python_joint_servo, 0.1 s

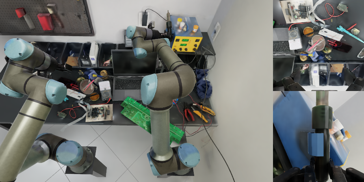R joints 102 -57 74 -128 -157 -164, 741 -257 355, 33 -87 -36, -48 -48 73, 28. L joints 73 -127 112 -103 -82 -14, 370 369 418, 47 1 -88, 0 100 1, 87. Camera -164 -29 1046, 55 0 -84, 1 -100 1
right.servo_j([1.783, -0.997, 1.287, -2.235, -2.746, -2.858])
right.gripper.move(0.028)
left.servo_j([1.272, -2.212, 1.961, -1.795, -1.432, -0.249])
left.gripper.move(0.087)

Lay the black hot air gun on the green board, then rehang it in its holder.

right.servo_j([1.782, -0.989, 1.287, -2.244, -2.745, -2.859])
right.gripper.move(0.000)
